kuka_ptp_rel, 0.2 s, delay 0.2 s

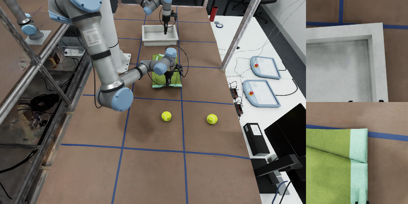R joints 40 -67 93 -78 117 52, 484 -277 46, 0 0 -100, 14 -99 0, 12. L joints -44 -107 -109 -92 -120 -59, 457 330 132, 0 0 -100, 3 -100 0, 41. Camera 409 -1133 994, -3 58 -82, 100 5 1

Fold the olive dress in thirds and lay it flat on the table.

R: PTP_REL {A1 -0.73, A2 4.43, A3 1.52, A4 -7.78, A5 -1.75, A6 -0.38}
R: GRIP(0.0)
L: GRIP(41.9)
